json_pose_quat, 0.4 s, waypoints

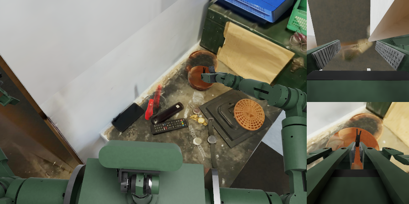R 751 -274 59, 66 13 -74, 19 -98 0, 10. L 343 504 417, 30 -2 -95, -64 -74 -19, 85. Camera -123 -34 1145, 53 3 -85, 5 -100 0
{"right": {"position": [0.751, -0.274, 0.059], "rotation": [0.034, -0.929, -0.089, -0.358], "gripper": 0.010}, "left": {"position": [0.343, 0.504, 0.417], "rotation": [0.048, -0.921, 0.357, -0.146], "gripper": 0.085}}

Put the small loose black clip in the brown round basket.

{"right": {"position": [0.751, -0.274, 0.033], "rotation": [0.033, -0.929, -0.089, -0.358], "gripper": 0.005}}
